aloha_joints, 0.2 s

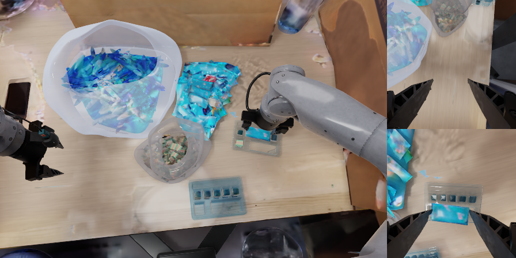R joints -24 -33 0 -90 147 36 -62, 418 -268 71, 5 0 -100, -26 -97 -1, 72. L joints -49 -45 88 -105 -59 3 -38, 349 293 163, 2 -23 -97, -100 -9 1, 70. Camera 94 -31 848, 41 -4 -91, -10 -99 0
[-0.851, -0.785, 1.542, -1.828, -1.023, 0.059, -0.656, 0.84, -0.427, -0.571, 0.008, -1.573, 2.573, 0.626, -1.084, 0.87]

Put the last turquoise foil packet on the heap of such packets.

[-0.851, -0.785, 1.542, -1.828, -1.023, 0.059, -0.656, 0.85, -0.409, -0.590, 0.015, -1.569, 2.564, 0.630, -1.090, 0.81]
